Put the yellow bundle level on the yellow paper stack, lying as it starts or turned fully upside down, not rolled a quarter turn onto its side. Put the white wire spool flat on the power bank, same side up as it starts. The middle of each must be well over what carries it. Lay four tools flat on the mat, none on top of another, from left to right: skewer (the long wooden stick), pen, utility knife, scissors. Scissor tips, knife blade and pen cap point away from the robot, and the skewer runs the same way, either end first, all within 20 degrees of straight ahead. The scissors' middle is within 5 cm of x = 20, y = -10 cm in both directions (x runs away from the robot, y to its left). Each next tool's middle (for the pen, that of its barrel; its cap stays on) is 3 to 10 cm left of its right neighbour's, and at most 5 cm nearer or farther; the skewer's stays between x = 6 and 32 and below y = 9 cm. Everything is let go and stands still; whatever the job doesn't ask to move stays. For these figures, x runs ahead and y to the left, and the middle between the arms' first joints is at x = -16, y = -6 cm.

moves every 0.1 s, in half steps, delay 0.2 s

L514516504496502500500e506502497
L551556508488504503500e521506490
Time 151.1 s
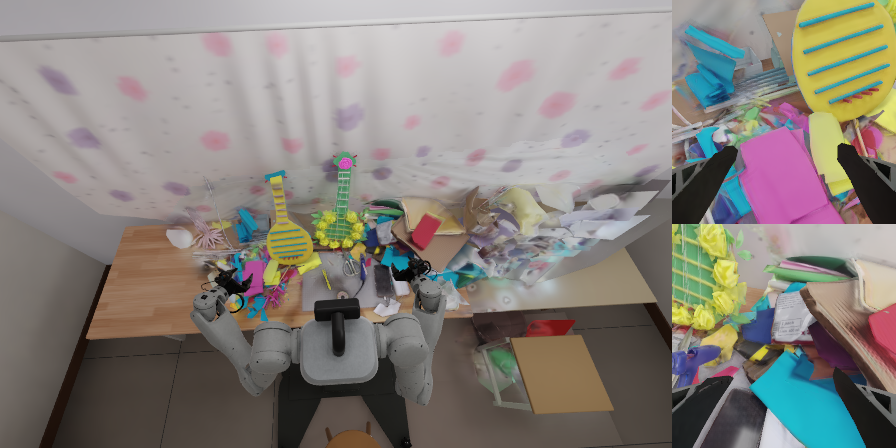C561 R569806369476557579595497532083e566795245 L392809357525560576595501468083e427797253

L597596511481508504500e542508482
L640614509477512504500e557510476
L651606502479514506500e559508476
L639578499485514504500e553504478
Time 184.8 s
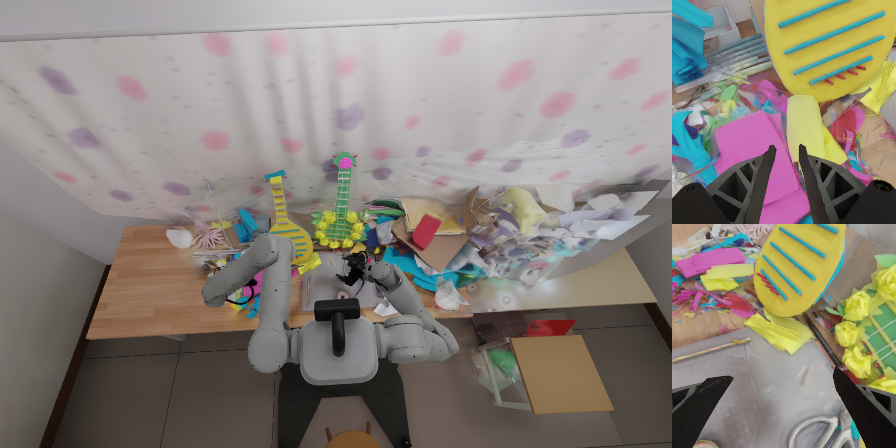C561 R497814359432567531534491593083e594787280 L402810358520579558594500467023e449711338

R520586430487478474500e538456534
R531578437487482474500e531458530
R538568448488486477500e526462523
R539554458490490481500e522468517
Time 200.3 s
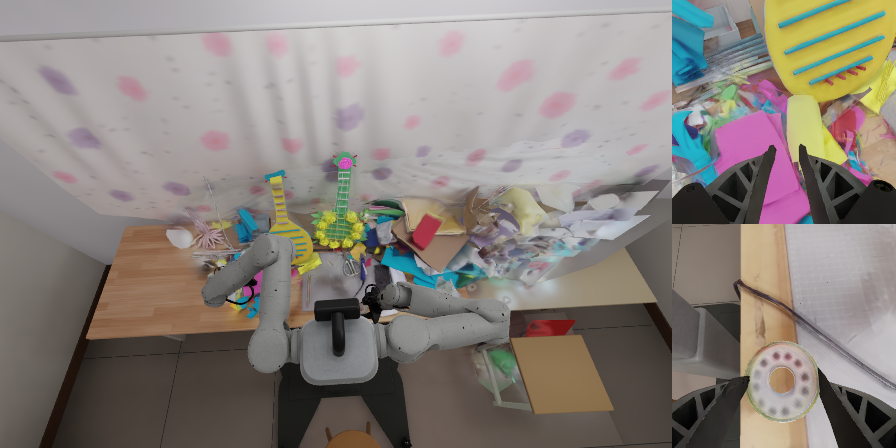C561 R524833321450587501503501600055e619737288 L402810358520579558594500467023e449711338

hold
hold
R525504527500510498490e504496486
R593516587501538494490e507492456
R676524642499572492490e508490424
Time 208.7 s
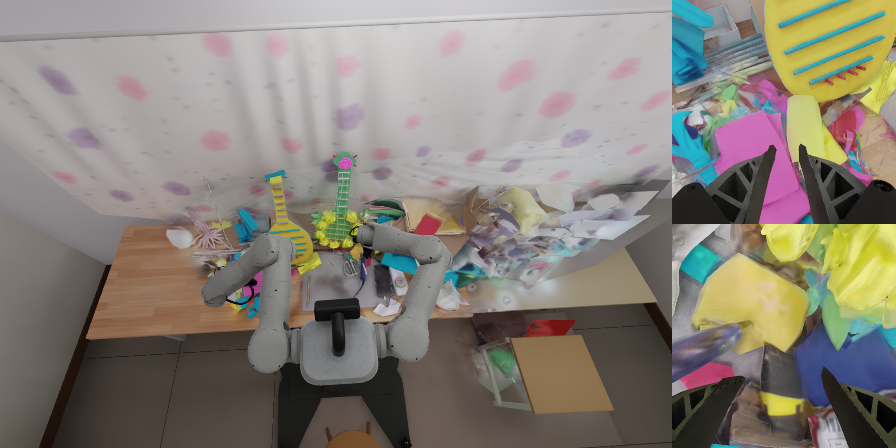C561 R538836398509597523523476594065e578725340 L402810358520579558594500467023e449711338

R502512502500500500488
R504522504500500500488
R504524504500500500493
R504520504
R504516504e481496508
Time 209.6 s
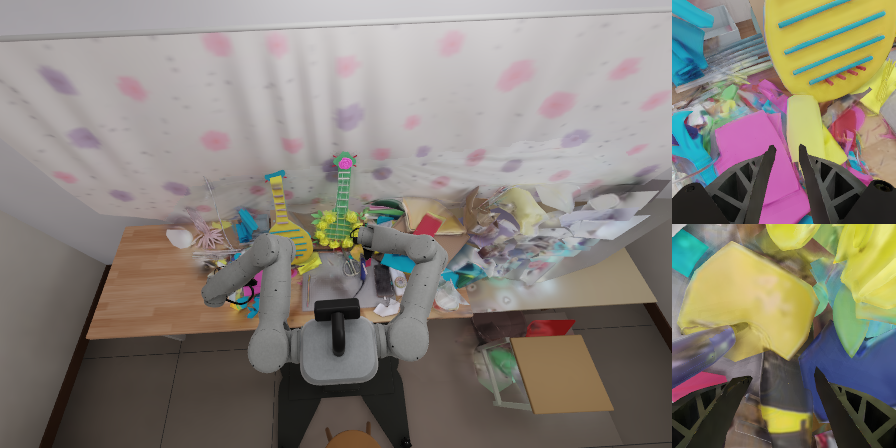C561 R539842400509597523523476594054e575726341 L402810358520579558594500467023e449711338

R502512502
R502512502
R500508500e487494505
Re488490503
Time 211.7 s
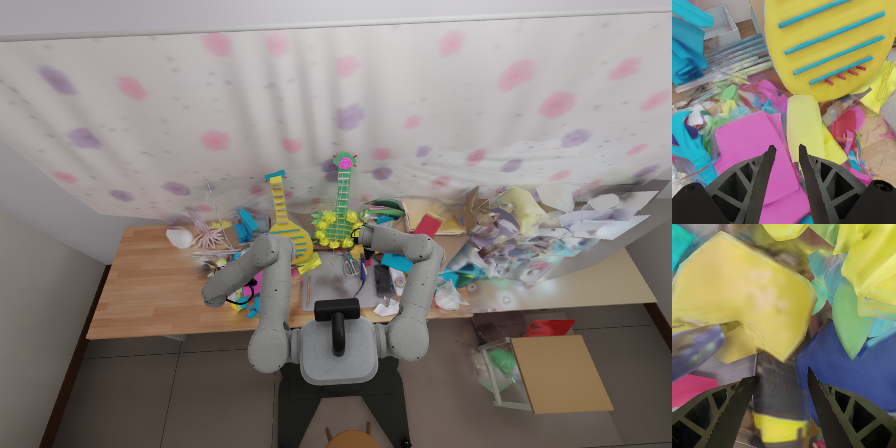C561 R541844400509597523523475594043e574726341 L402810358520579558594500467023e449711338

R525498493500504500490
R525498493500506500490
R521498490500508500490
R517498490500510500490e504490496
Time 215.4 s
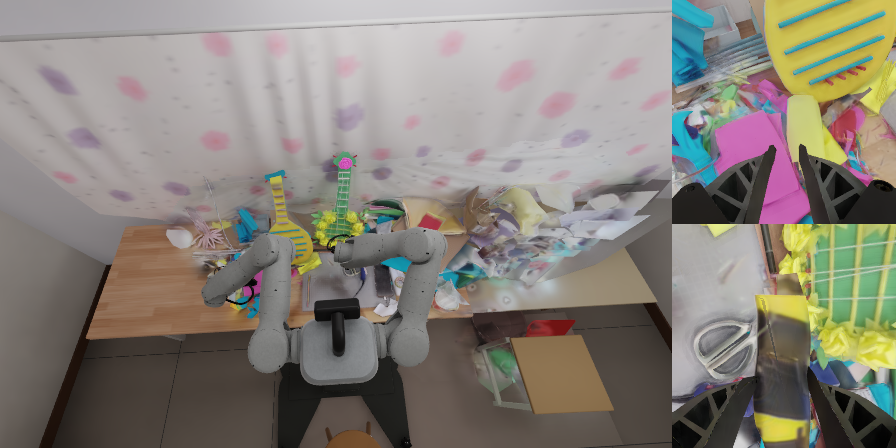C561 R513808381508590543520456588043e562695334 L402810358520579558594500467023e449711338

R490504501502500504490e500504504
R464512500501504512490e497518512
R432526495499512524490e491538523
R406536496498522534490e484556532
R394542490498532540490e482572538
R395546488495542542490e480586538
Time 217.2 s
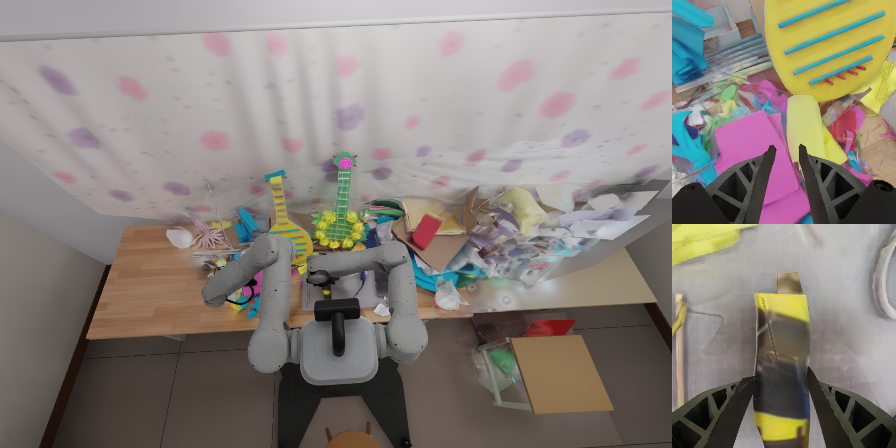C561 R484839352510599508599489506043e551746345 L402810358520579558594500467023e449711338

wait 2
R500512498
R500520498
R502522498
R500514498
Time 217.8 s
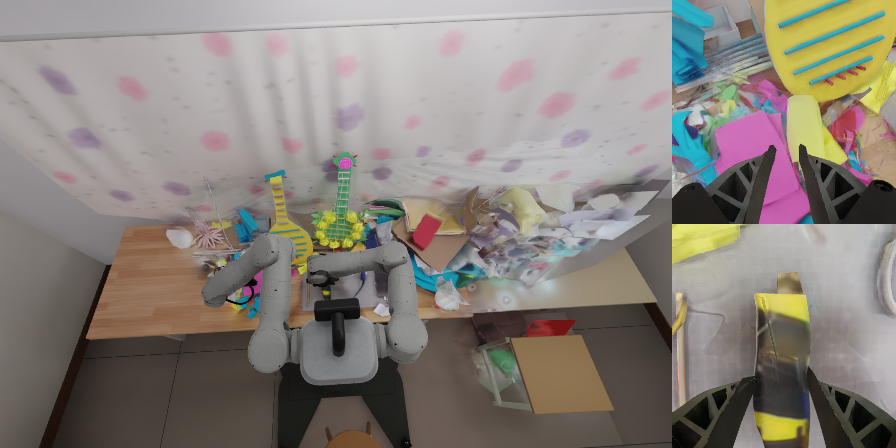C561 R484841351509599508599490506043e551747345 L402810358520579558594500467023e449711338

R500512500
R500512500
R502512498
R500512498
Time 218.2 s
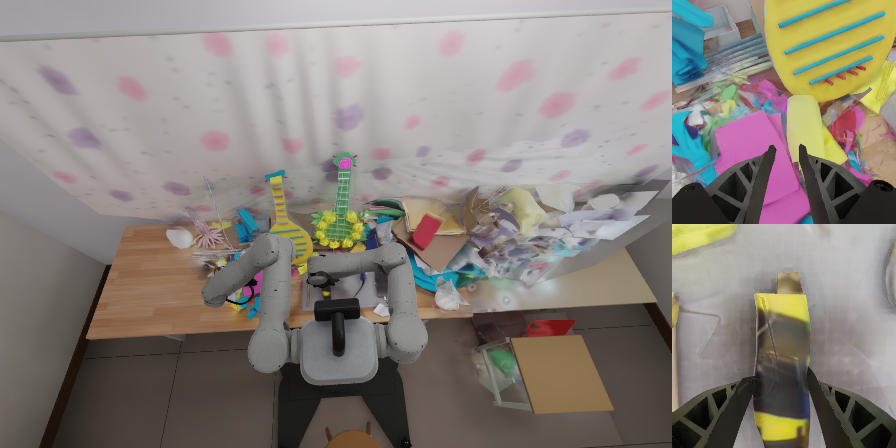C561 R484843352510599508599490505043e551748344 L402810358520579558594500467023e449711338

R500512498
R500512498
R502510500
R502506500
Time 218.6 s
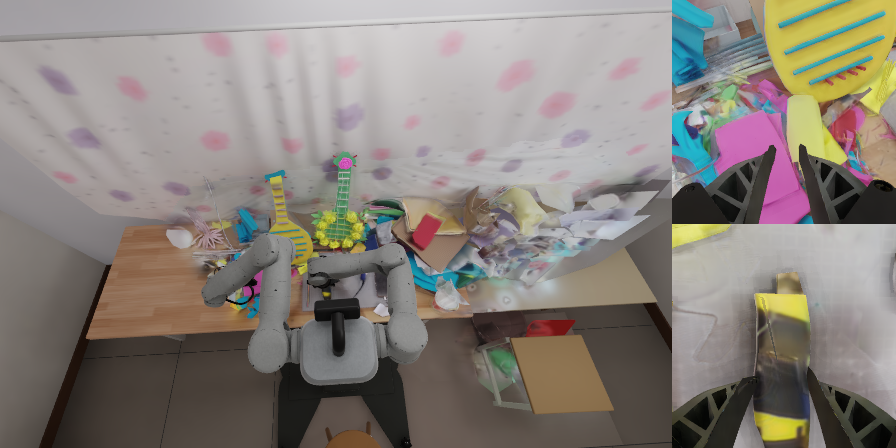C561 R484845351510599508599490505043e550749344 L402810358520579558594500467023e449711338

R500502498
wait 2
R502502500500500500514
R500500500500500500510
R500500500500500500508
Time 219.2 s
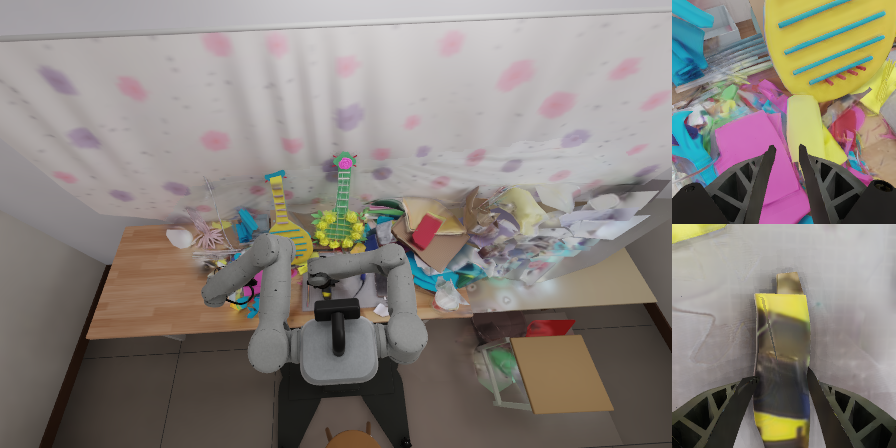C561 R484846351510599508599490506043e550750344 L402810358520579558594500467023e449711338

hold
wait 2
R500486500
R500474500
R498464504
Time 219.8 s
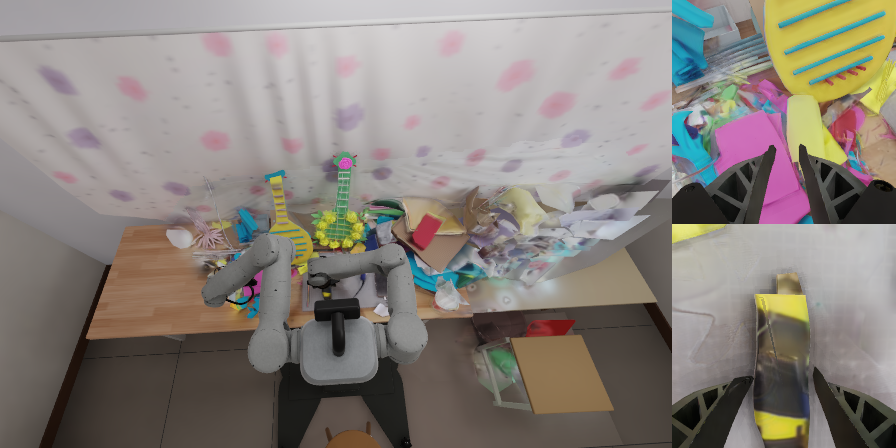C561 R484845351510599507599490506052e550749344 L402810358520579558594500467023e449711338

R500464504
R500464504
R498462504
R498476504
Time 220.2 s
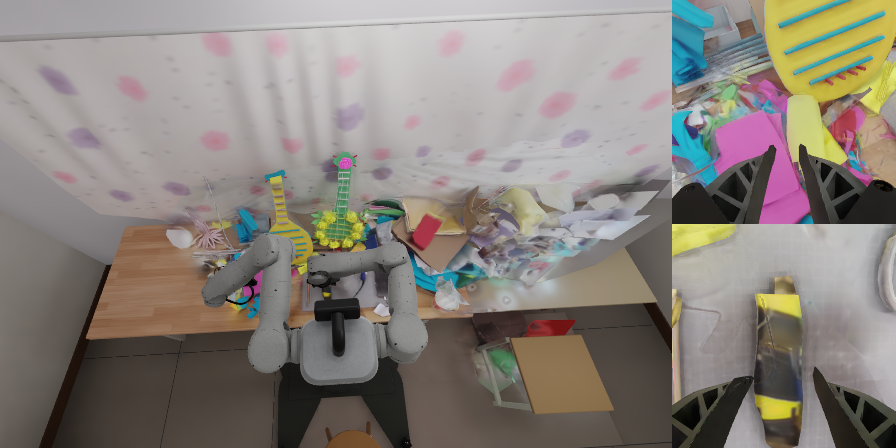C561 R484839351510599507599490506052e551747345 L402810358520579558594500467023e449711338

R498490504
hold
hold
hold
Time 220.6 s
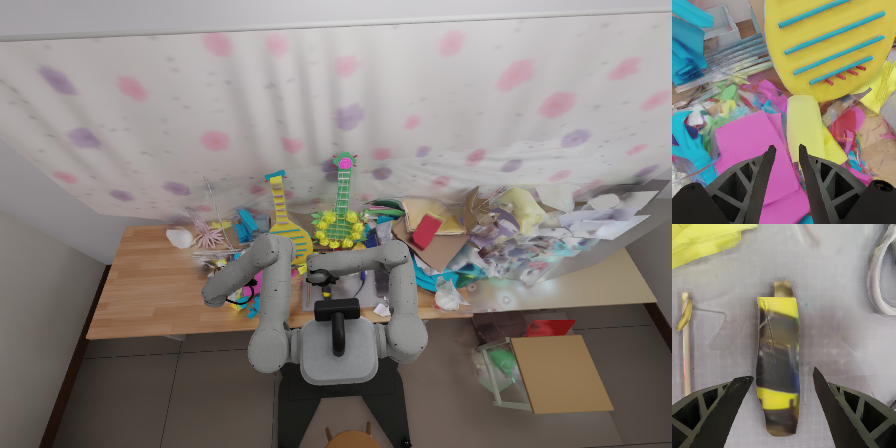C561 R484836351510599507599490506052e553745345 L402810358520579558594500467023e449711338

R502500516504498502500e506498501
R510506557509492509500e526494499
R525512601515482514500e551490498
R553512626517478514500e569486492
R577510625515474512500e580482487
R597510607509472507500e583480481
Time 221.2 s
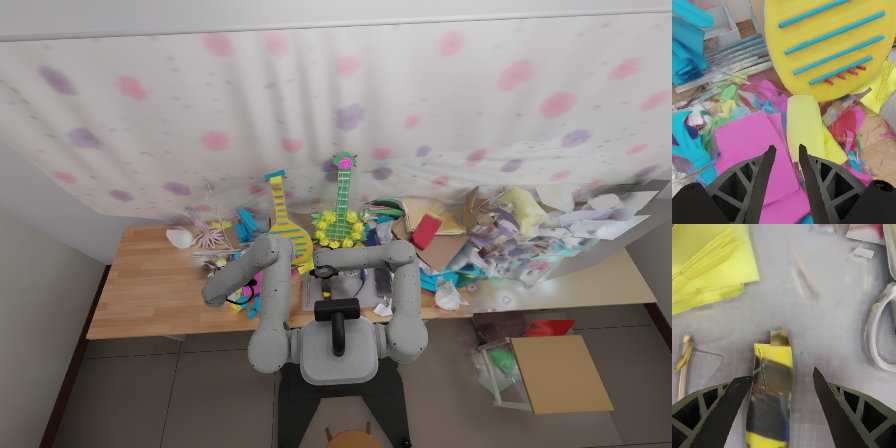C561 R488838369499599517598498518052e561743344 L402810358520579558594500467023e449711338

R604510576504476502500e575482478
R597508549500482498500e559486480
R566506523498490498500e536492486
R529502509e515498494
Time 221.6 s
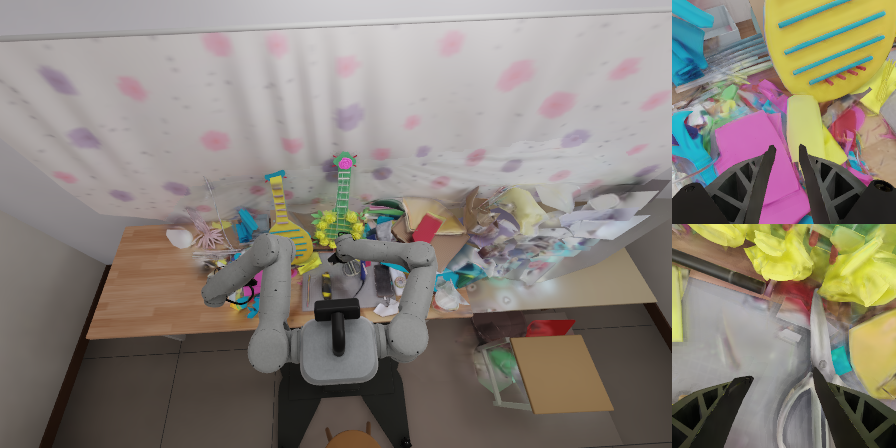C561 R507839385492598520593500536052e574740341 L402810358520579558594500467023e449711338

R506500503
R500500500
hold
hold
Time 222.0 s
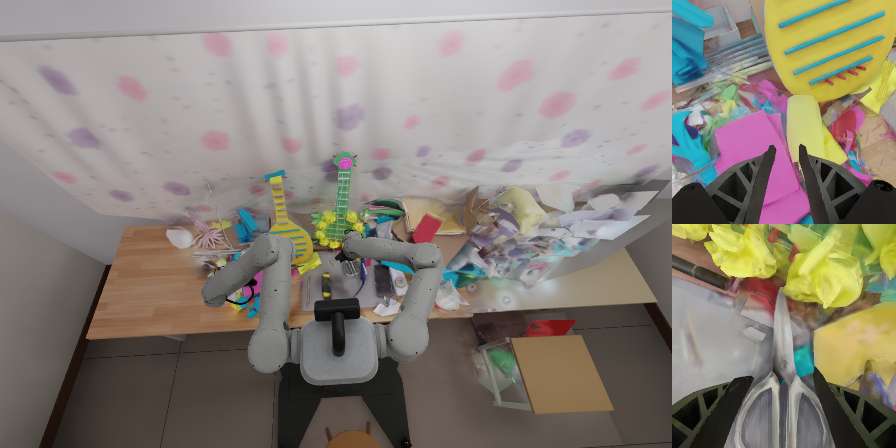C561 R511839387492598520593500537052e578740339 L402810358520579558594500467023e449711338

R500510502500500500484
R497520506500500500484
R500518502498500500491
R502516500
R500516502
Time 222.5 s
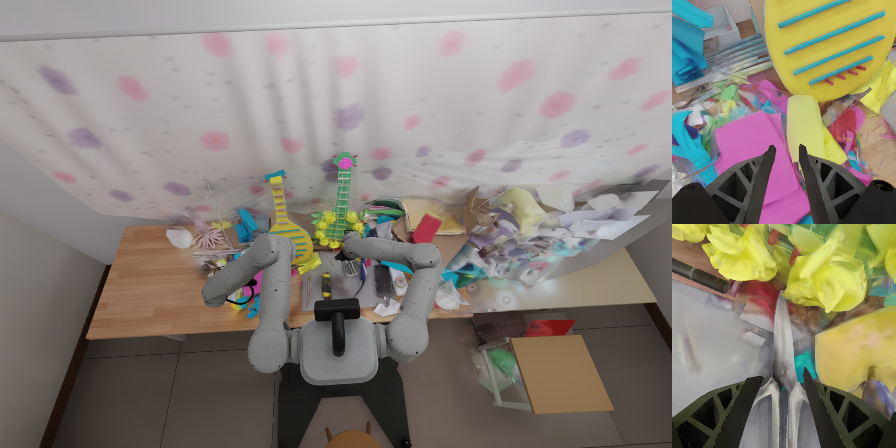C561 R510841387492598520593500537037e577741340 L402810358520579558594500467023e449711338

R500520500
R502514498
R502512498
R500512500
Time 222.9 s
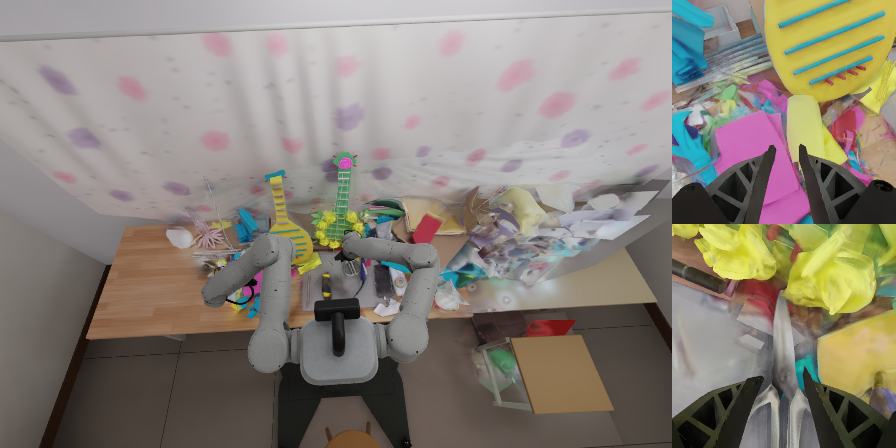C561 R510844388492598519593500537037e576742340 L402810358520579558594500467023e449711338

R500514500
R500514500
R500512500
R502508500
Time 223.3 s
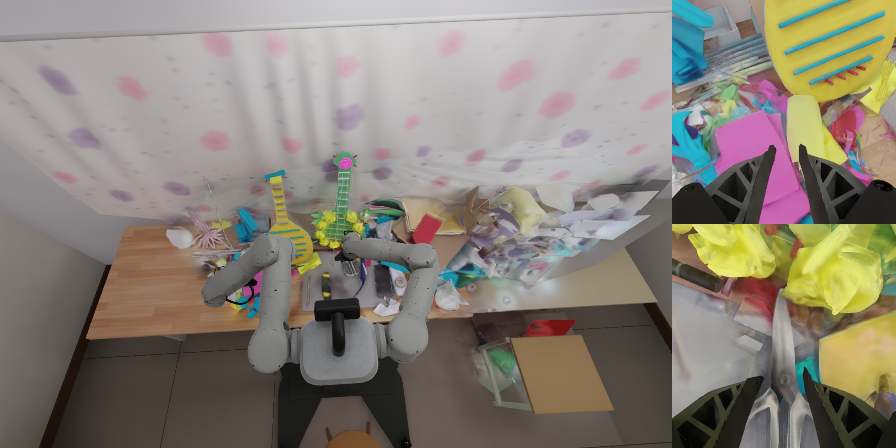C561 R510846388492598519593500537037e575743340 L402810358520579558594500467023e449711338

R502506500
R502504498
R500504496
R500504496
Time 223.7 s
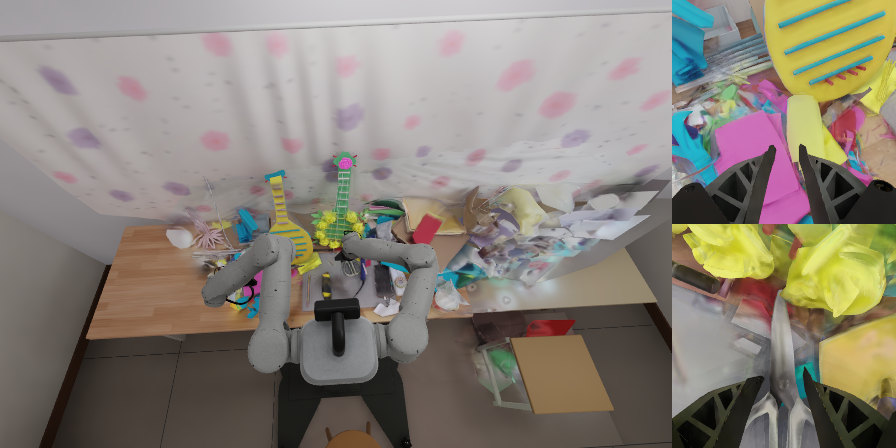C561 R510846389492598519593500537037e575743340 L402810358520579558594500467023e449711338

R502504496
hold
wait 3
R500500500500500500463
R500500500500500500463
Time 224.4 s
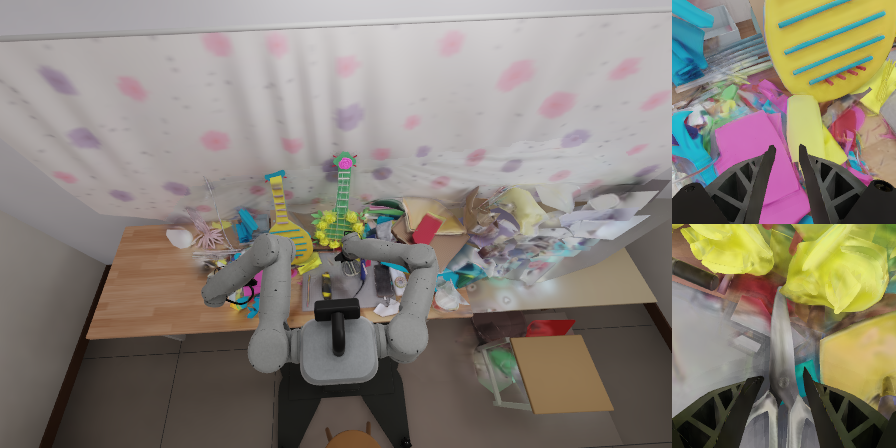C561 R510847388492598519593500537037e575743340 L402810358520579558594500467023e449711338

R500500500500500500478
R500500500500500500480
R500500500500500500480
R500500500500500500480
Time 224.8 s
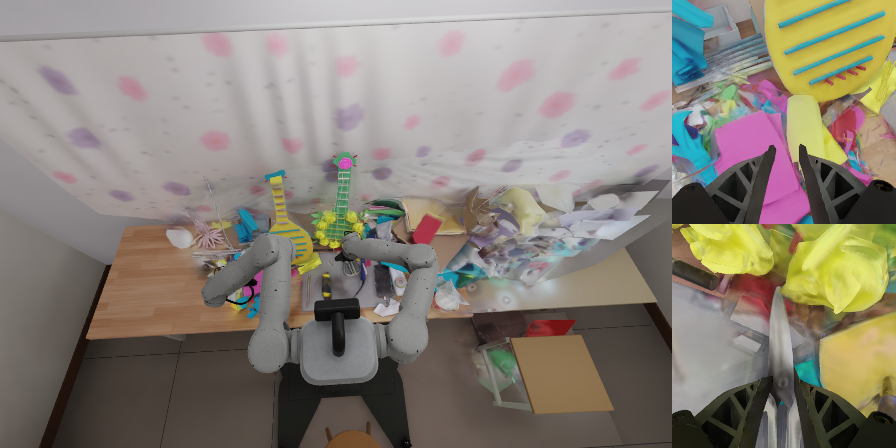C561 R510847388492598519593500537021e575743340 L402810358520579558594500467023e449711338

R490492495500502500490
R479484488500504500490
R474480483502506500490
R476480483502508500490
R483486476500510500490
R485490472502510500490
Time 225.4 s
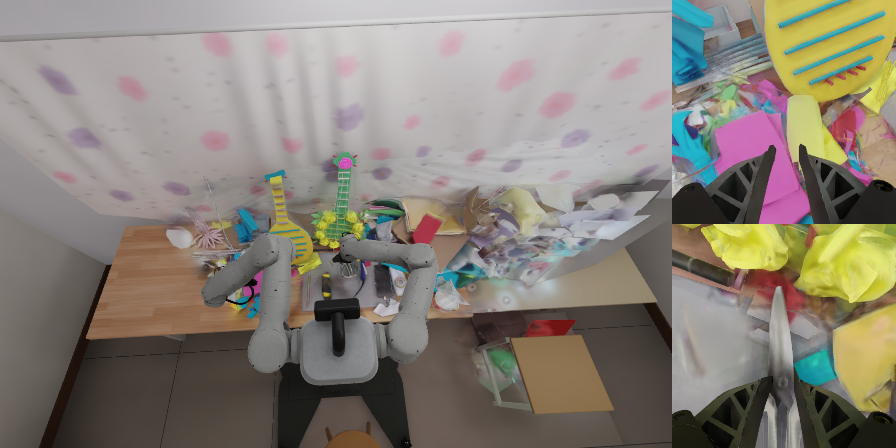C561 R507845384494598519595500532021e574743341 L402810358520579558594500467023e449711338

R489492469502512500490
R492496467500512502490
R492498467500512502490
R492498467500512500490
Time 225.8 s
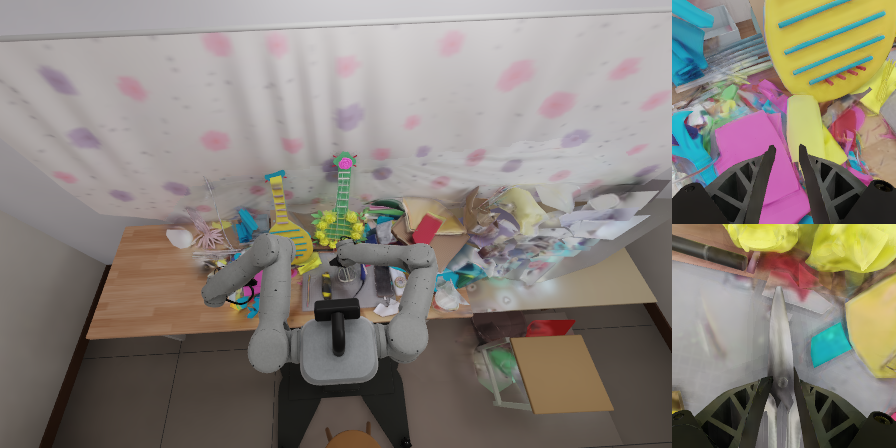C561 R505843378495598521597500524021e574743340 L402810358520579558594500467023e449711338

R492498465498512500490
R492498465498512500490
R490496467500510500490
R490496467500510500490
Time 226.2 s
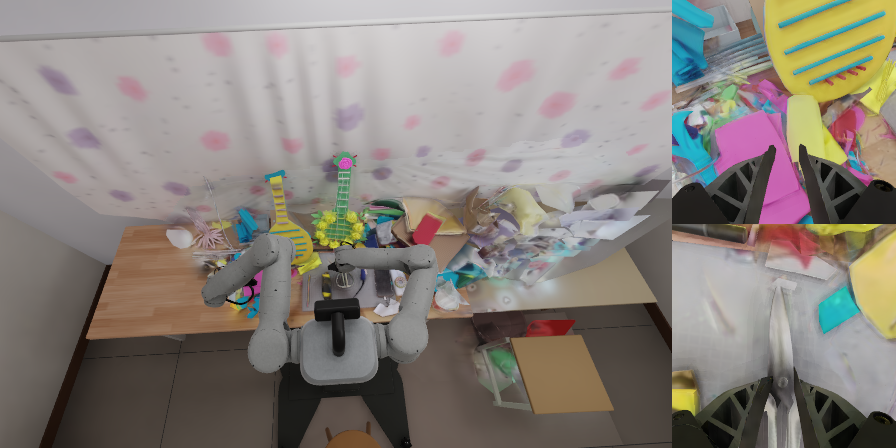C561 R504843372497598520599500514021e575745340 L402810358520579558594500467023e449711338

R492498479500506502490
R494502481500504502490
R496502481500506500490
R496502479500506500490
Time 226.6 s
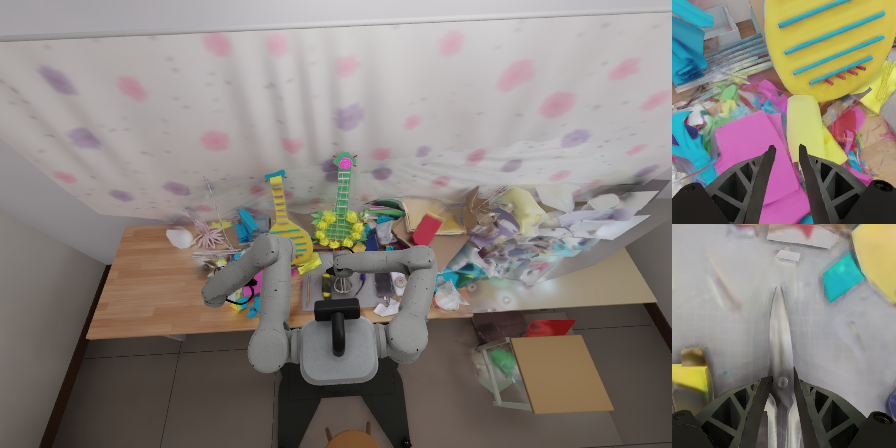C561 R503843367498598521600500509021e574746340 L402810358520579558594500467023e449711338

R495500489
R499504494
R498506496
R499508492
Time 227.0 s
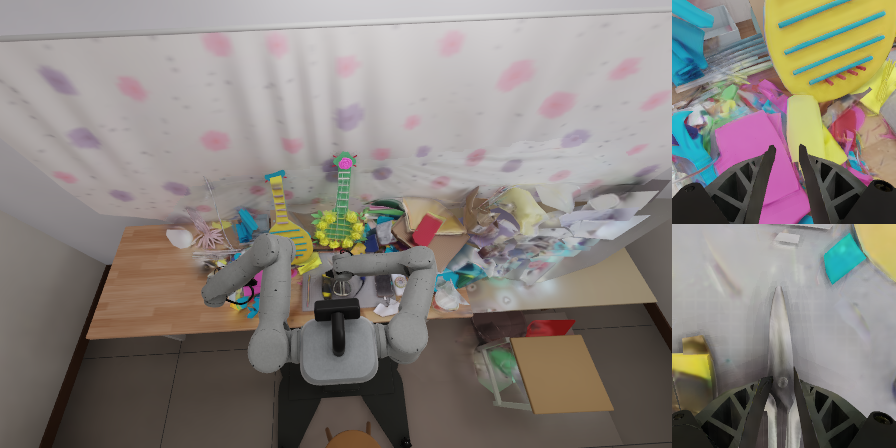C561 R502844364498598521600500506021e574747340 L402810358520579558594500467023e449711338

R499508492
R499508492
R499508494
R498504496
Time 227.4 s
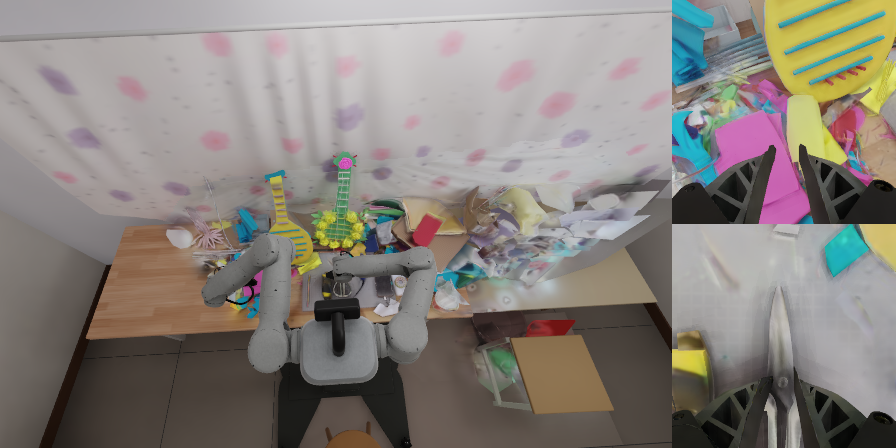C561 R502846362499598521600500506021e574748339 L402810358520579558594500467024e449711338

hold
hold
hold
hold
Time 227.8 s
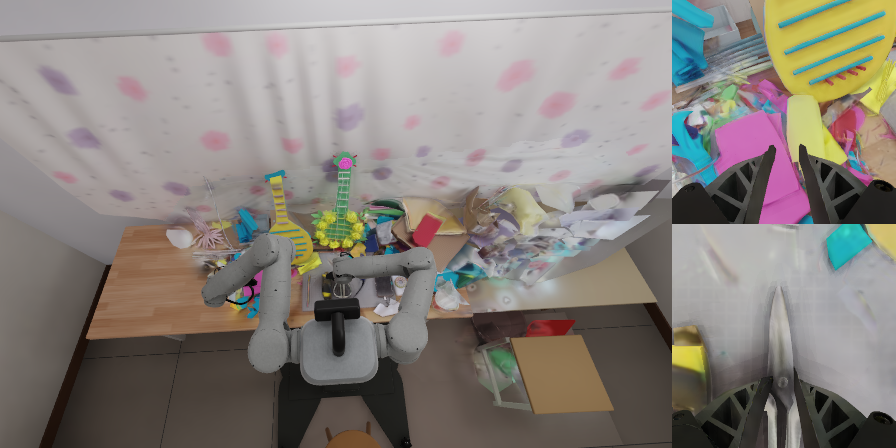C561 R502846362499598521600500506021e574748339 L402810358520579558594500467024e449711338

R498500500500500500514
R498500500500500500514
R500500500500502500512
hold
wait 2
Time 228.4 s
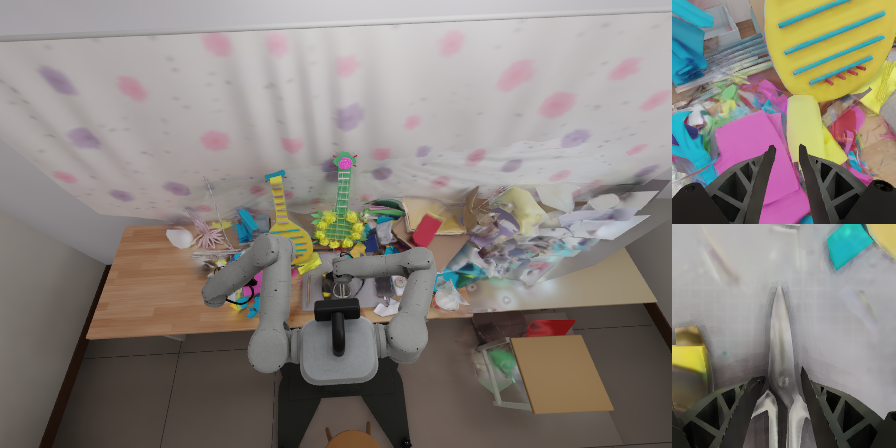C561 R502846362499598521600500505033e574748339 L402810358520579558594500467024e449711338

hold
R500486500
R500474500
R500464504
R500464504
R498464504
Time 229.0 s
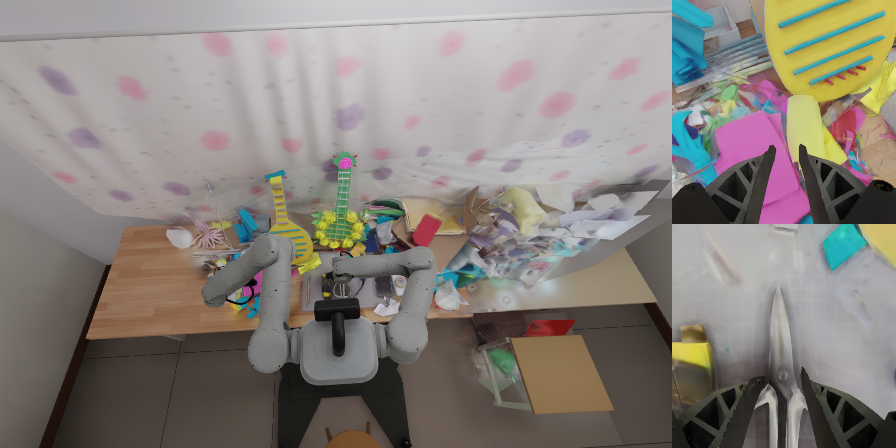C561 R502843361499598520600500505034e575747339 L402810358520579558594500467024e449711338

R498464504
R500476504
R500490502
hold
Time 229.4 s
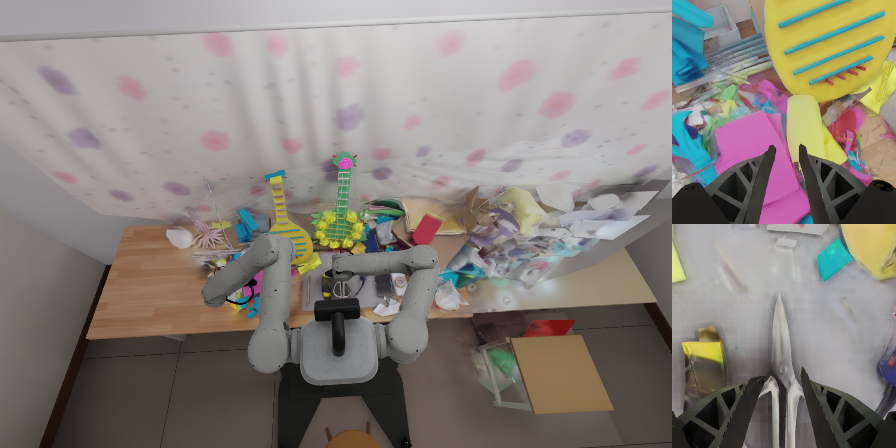C561 R502837362499598521600500505034e576744340 L402810358520579558594500467024e449711338

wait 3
R495498511504494500500e496496502
R478498532512482503500e489488507
R458498554519464506500e479476512
R448498567526450505500e470466515
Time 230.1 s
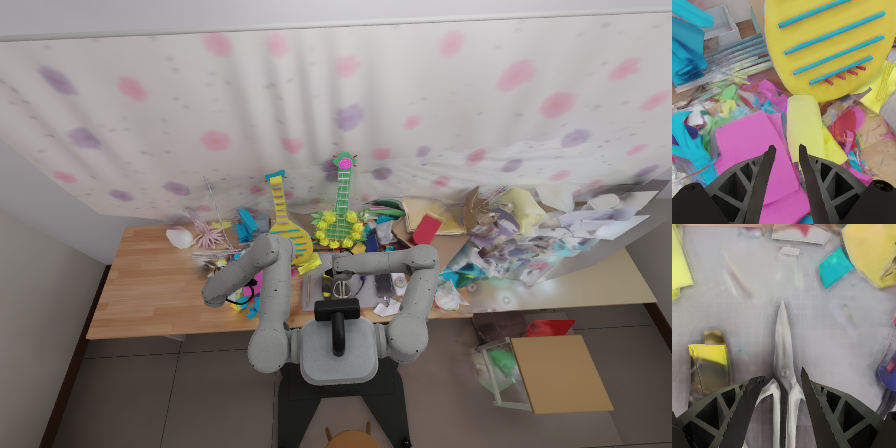C561 R500836364496597524599502511034e575742340 L402810358520579558594500467024e449711338

R450496567526442501500e466460516
R460498556521438494500e464456514
R477502544517440488500e464456512
R494504534514448483500e469458509
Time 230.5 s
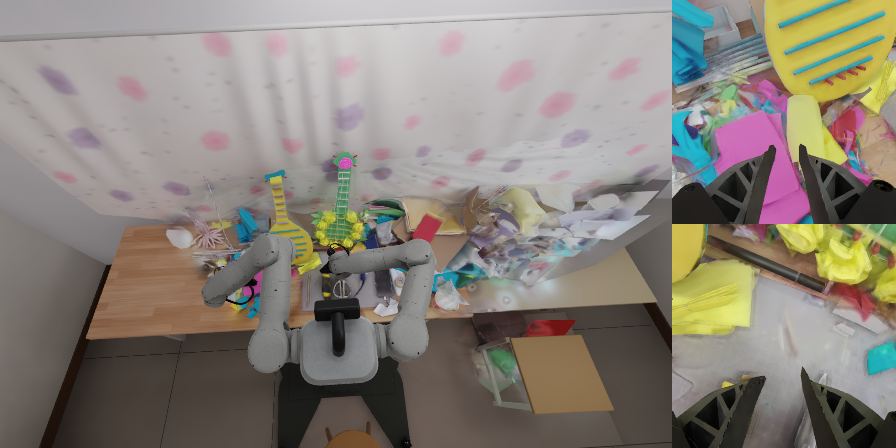C561 R488835377481592535586498551034e569735343 L402810358520579558594500467024e449711338

R507506525508460483500e475466505
R508504517503476488500e484478502
R507502509501492494500e494492501
R504500502
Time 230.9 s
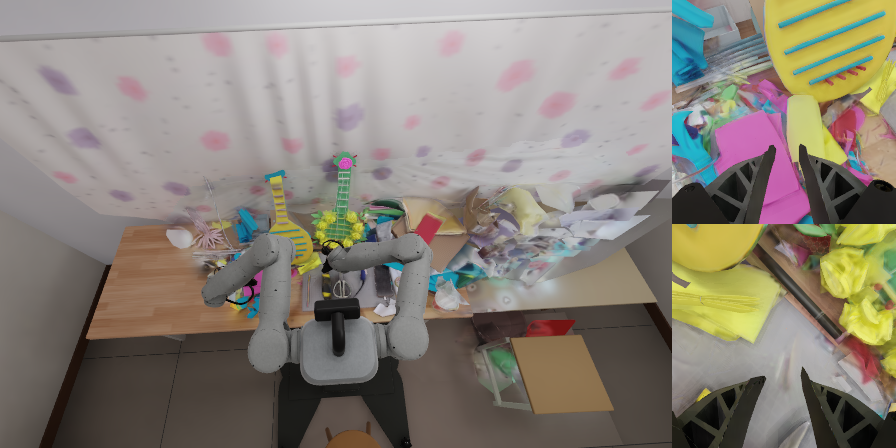C561 R488836382479591535566487574034e564729344 L402810358520579558594500467024e449711338

hold
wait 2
R496500504502498500500e496500502
R484502514504490500500e486498502
R471506523506478499500e469494505
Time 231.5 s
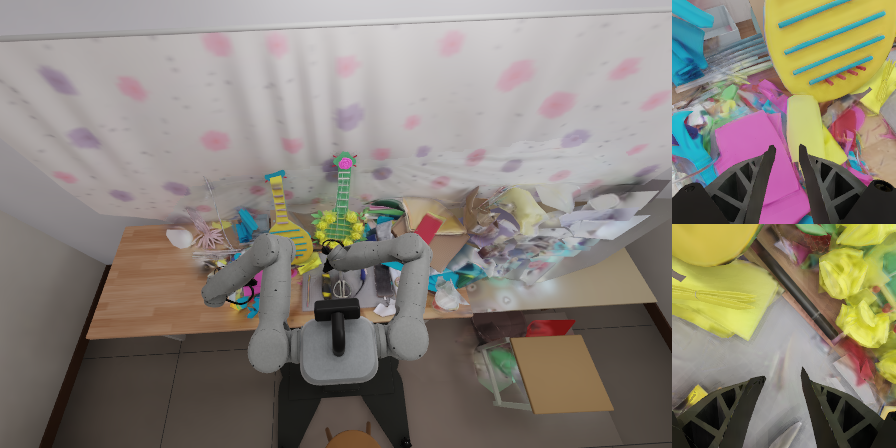C561 R488836382480591535565486574034e562728345 L402810358520579558594500467024e449711338

R464508532509468495500e457490507
R462508536511462493500e447488506
R466508538511458489500e441486504
R474508537510456483500e437484501
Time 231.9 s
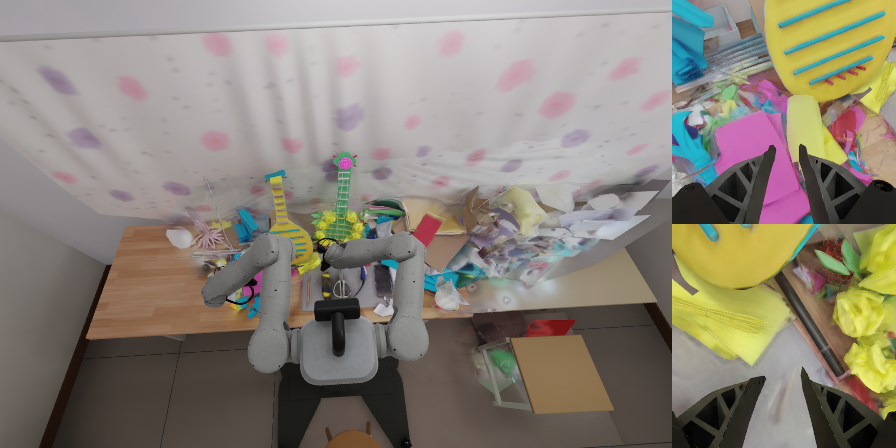C561 R480838387473590535547481586034e555727346 L402810358520579558594500467024e449711338

R482506538510456479500e438486499
R490502537511460477500e444488496
R498500532509468477500e452490495
R501498524506476481500e462492496
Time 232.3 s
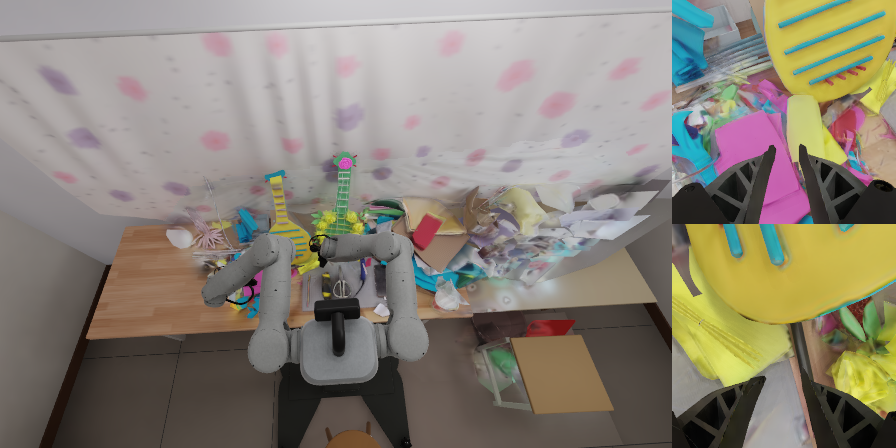C561 R475839394474591532514471595034e544724346 L402810358520579558594500467024e449711338

R504496517503486488500e478494496
R505498509500496496500e492496499
R504500504
hold
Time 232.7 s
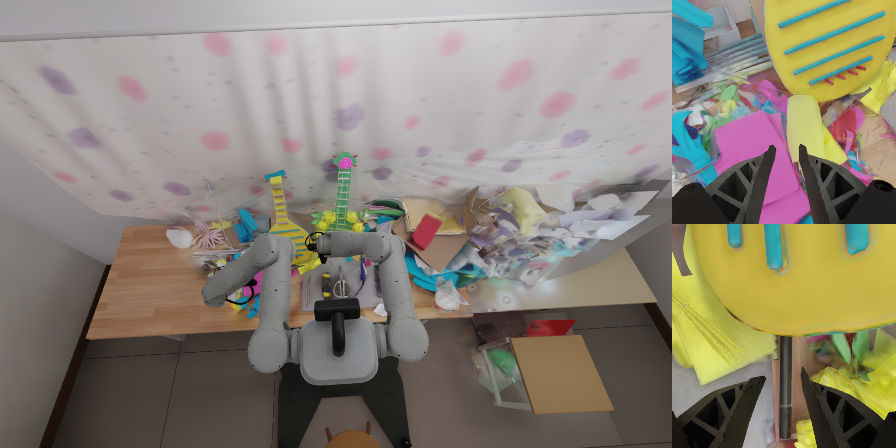C561 R475838397479592532501468595034e538723345 L402810358520579558594500467024e449711338

hold
hold
R498512504500500500485
R495522508500500500485
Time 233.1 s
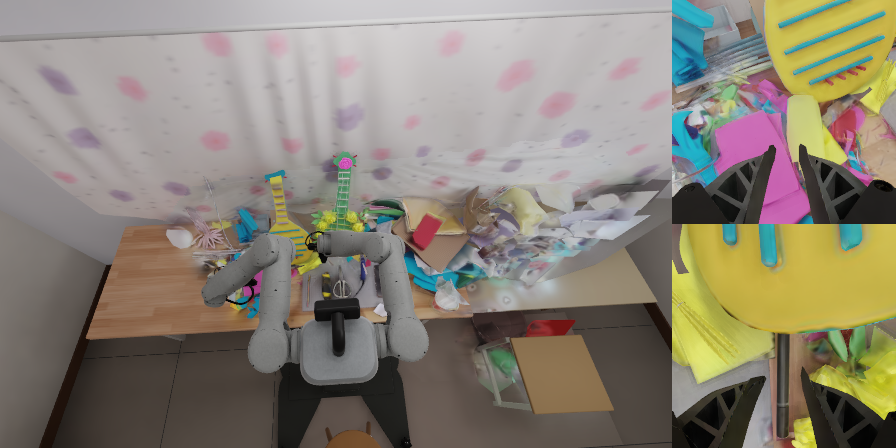C561 R475838397479593532501468595034e538723345 L402810358520579558594500467024e449711338

R498520502500500498492
R498518502
R497518506
R500520504
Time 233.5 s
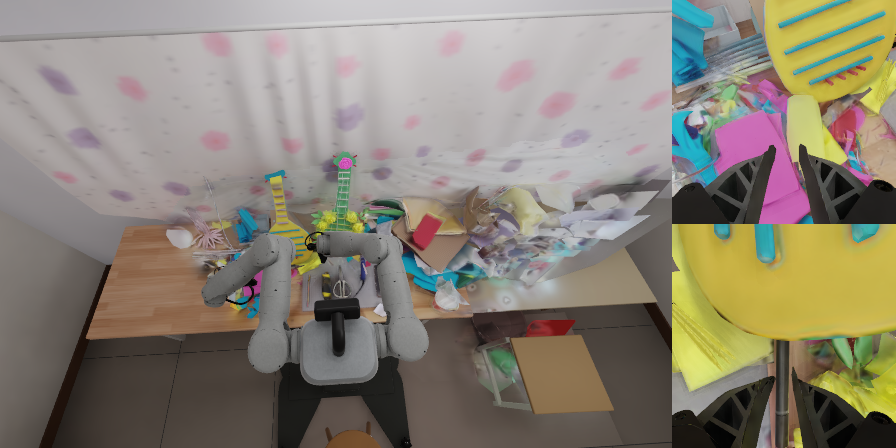C561 R474841398479592532501467594020e536726345 L402810358520579558594500467024e449711338

R500514502
R498512500
R498512502
R498514502
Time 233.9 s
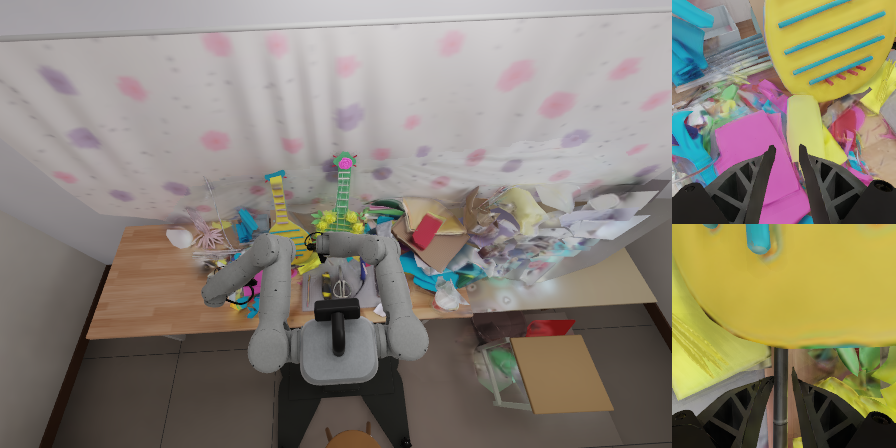C561 R474844399480592532501467594020e535728345 L402810358520579558594500467024e449711338

R500512502
R498512500
R498512500
R500508498
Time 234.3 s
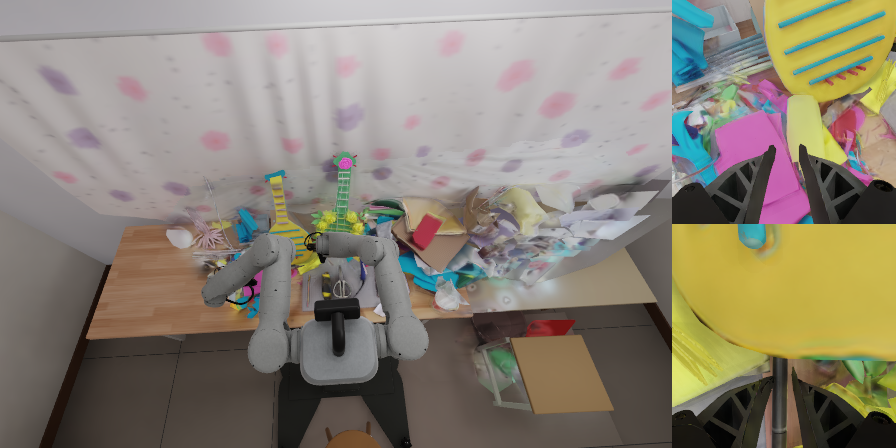C561 R473846400480592532501467594020e534730345 L402810358520579558594500467024e449711338

R502504498
hold
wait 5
R500502498500500500480
R500502500500500500480
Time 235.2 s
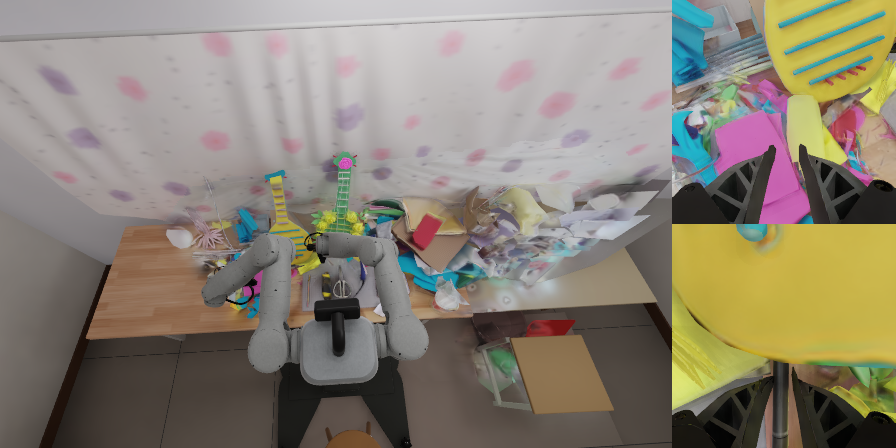C561 R473846400480592532501467594020e534731345 L402810358520579558594500467024e449711338

R500500500500500500490
R500500500500502500490
R500500500500502500490
R507492493
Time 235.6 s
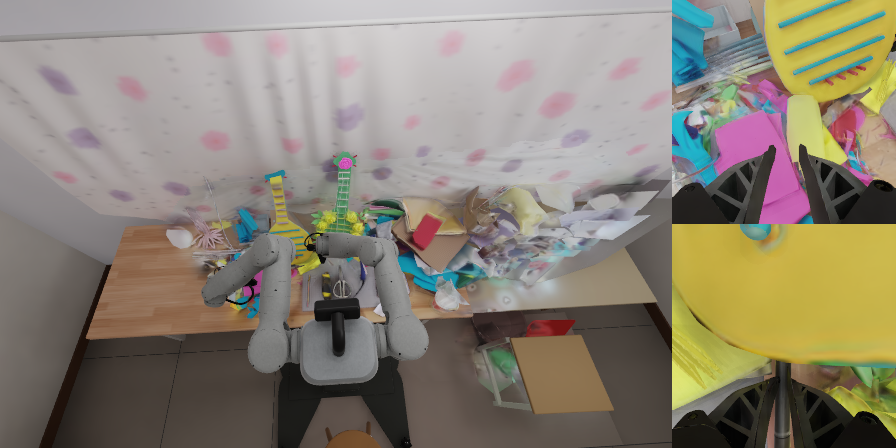C561 R473847400480592532501467594011e534730345 L402810358520579558594500467024e449711338

R513484487
R522484486
R525486489
R529490491
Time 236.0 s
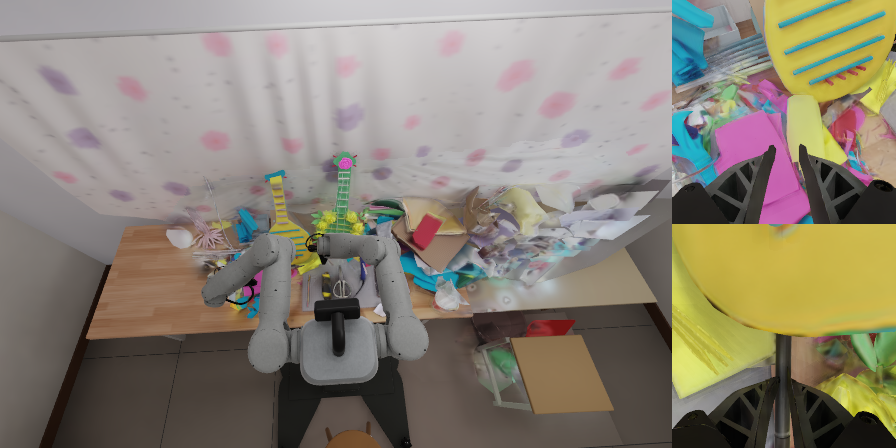C561 R476845398480593532501468595011e537728345 L402810358520579558594500467024e449711338

R529490493
R531490493
R529486493
R527482491
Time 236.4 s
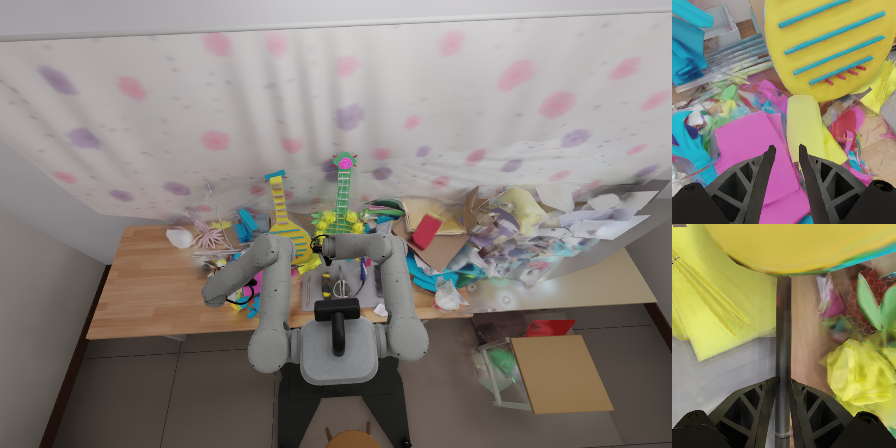C561 R482844395480593532501468595011e542724346 L402810358520579558594500467024e449711338

R521476490
R515472488
R512470485
R508470483
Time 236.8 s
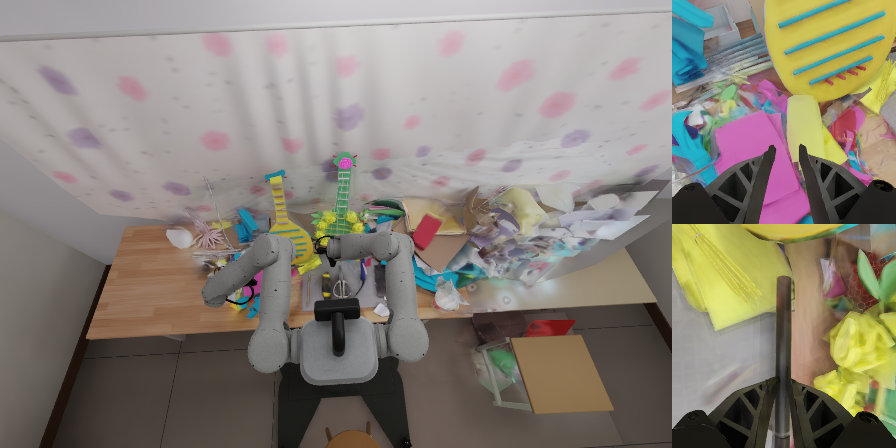C561 R487841393480593532501468595011e546720345 L402810358520579558594500467024e449711338

R504468484
R501478492
R500490500
R500496502
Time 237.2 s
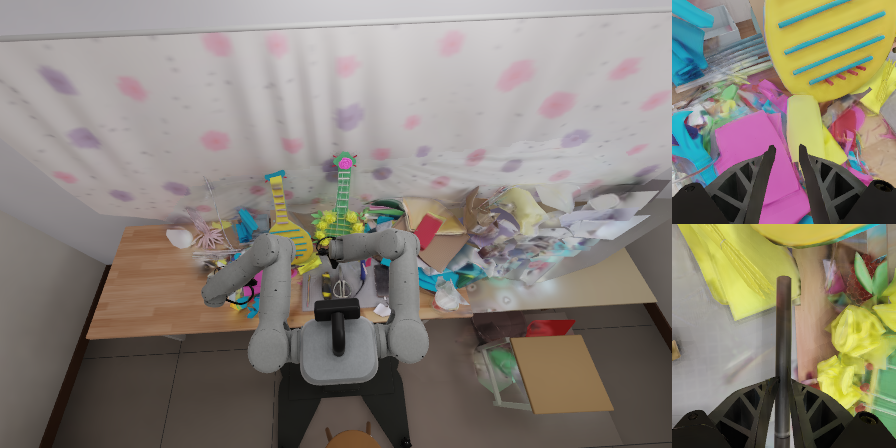C561 R488836389480593532501468595011e549716344 L402810358520579558594500467024e449711338

R498496504
R498496504
R498496504
R500496504
R500496504
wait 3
